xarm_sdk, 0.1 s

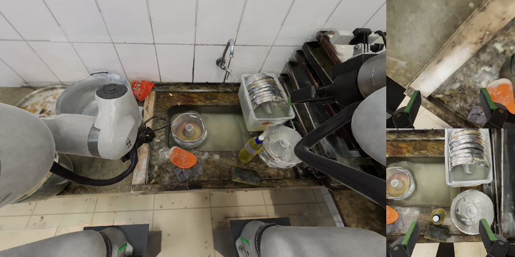R 351 -337 541, 49 1 -87, 2 -100 0, 91. L 332 176 246, -4 3 -100, 71 -70 -5, 90. Camera 73 1 864, 51 -6 -86, -4 -100 5
right.set_servo_cartesian([350.8, -337.0, 541.4, -180.0, -29.5, 0.9])
right.set_gripper_position(850)
left.set_servo_cartesian([331.8, 175.6, 246.1, -176.9, 0.4, 45.6])
left.set_gripper_position(844)

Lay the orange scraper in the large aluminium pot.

left.set_servo_cartesian([341.7, 143.9, 236.4, -176.6, 0.1, 47.5])
left.set_gripper_position(847)
